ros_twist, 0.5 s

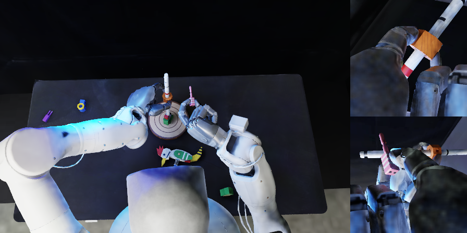R 457 -55 351, 97 22 -10, 12 -82 -56, 10, tips -42 -85 197, -41 -103 197, -26 -75 100, -5 -78 94, 13 -85 83. L 525 24 231, 27 -65 -71, 92 40 -2, 31, tips -43 77 196, -45 118 198, -25 76 99, -4 79 94, 15 84 84. Camera 67 -8 1231, 36 0 -93, -1 -100 -1

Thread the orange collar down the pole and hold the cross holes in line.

right_twist: {linear: {x: 0.000, y: 0.000, z: 0.000}, angular: {x: 0.00, y: 0.00, z: 0.00}}
right_gripper: {position: 0.000}
right_thumb: {thumb_x: 0.000, thumb_y: 0.000, thumb_z: 0.000}
right_index: {index_x: 0.000, index_y: 0.000, index_z: 0.000}
right_middle: {middle_x: 0.000, middle_y: 0.000, middle_z: 0.000}
right_ring: {ring_x: 0.000, ring_y: 0.000, ring_z: 0.000}
right_little: {little_x: 0.000, little_y: 0.000, little_z: 0.000}
left_twist: {linear: {x: -0.001, y: 0.000, z: -0.054}, angular: {x: 0.00, y: 0.00, z: 0.00}}
left_gripper: {position: 0.000}
left_thumb: {thumb_x: 0.000, thumb_y: 0.000, thumb_z: 0.000}
left_index: {index_x: 0.000, index_y: 0.000, index_z: 0.000}
left_middle: {middle_x: 0.000, middle_y: 0.000, middle_z: 0.000}
left_ring: {ring_x: 0.000, ring_y: 0.000, ring_z: 0.000}
left_little: {little_x: 0.000, little_y: 0.000, little_z: 0.000}
